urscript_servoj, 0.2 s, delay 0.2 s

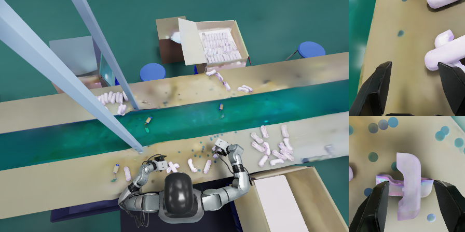R joints -33 -68 10 5 9 39 75, 279 -278 78, 24 31 -92, 80 -60 0, 47. L joints -9 58 -9 -46 -8 37 -49, 214 77 83, 33 -67 -66, -94 -15 -31, 52. Camera 76 15 1117, 40 0 -92, -4 -100 -2
servoj([-0.5679, -1.1879, 0.1696, 0.0945, 0.1497, 0.6761, 1.3086]) # right
rq_move(107) # right
servoj([-0.1530, 1.0070, -0.1558, -0.8079, -0.1451, 0.6372, -0.8525]) # left
rq_move(92) # left

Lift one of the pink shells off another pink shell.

servoj([-0.5772, -1.2153, 0.2038, 0.0960, 0.2042, 0.6664, 1.2790]) # right
rq_move(110) # right
servoj([-0.4570, 1.0917, -0.3992, -0.8036, -0.1024, 0.6610, -1.0595]) # left
rq_move(97) # left
